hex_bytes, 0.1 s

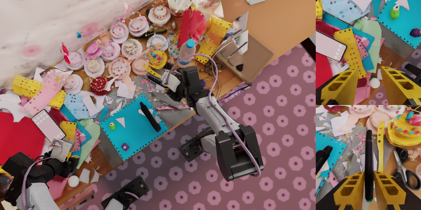R 49 853 166, -55 79 28, 48 2 88, 19. L -355 779 -127, 9 97 24, 94 -1 -34, 47. Camera 899, 0 99 10, 100 0 0

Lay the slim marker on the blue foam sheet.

8028017F6800800800FFF8008008008008008007FD
